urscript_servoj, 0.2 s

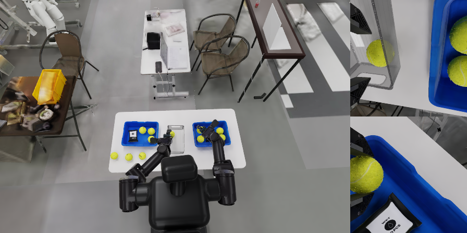R joints -25 -11 2 -58 -69 38 -31, 566 -252 76, 49 11 -86, -59 -69 -42, 62. L joints -24 10 -51 -75 128 -36 38, 519 26 98, 54 -19 -82, 83 -1 55, 74. Camera -81 14 1602, 46 -2 -89, -6 -100 0
servoj([-0.4426, -0.1954, 0.0339, -1.0053, -1.2033, 0.6612, -0.5444]) # right
rq_move(103) # right
servoj([-0.4226, 0.1729, -0.8966, -1.3155, 2.2397, -0.6314, 0.6548]) # left
rq_move(74) # left

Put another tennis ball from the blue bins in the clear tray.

servoj([-0.3334, -0.1886, -0.0048, -1.2664, -1.3796, 0.6794, -0.7747]) # right
rq_move(129) # right
servoj([-0.4166, 0.3423, -0.9692, -1.5819, 2.2166, -0.7147, 0.7746]) # left
rq_move(69) # left
